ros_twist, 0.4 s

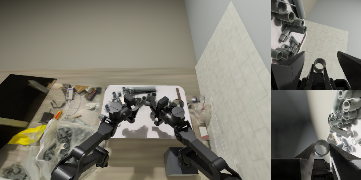R 267 -52 169, 73 65 -21, -31 4 -95, 23. L 280 20 168, 67 -70 -24, 32 -2 95, 57. Camera -114 30 914, 54 1 -84, 0 -100 -2

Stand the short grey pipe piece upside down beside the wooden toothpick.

right_twist: {linear: {x: 0.000, y: 0.000, z: 0.000}, angular: {x: 0.00, y: 0.00, z: 0.00}}
right_gripper: {position: 0.019}
left_twist: {linear: {x: -0.010, y: -0.040, z: 0.005}, angular: {x: -0.01, y: 0.01, z: -0.10}}
left_gripper: {position: 0.052}
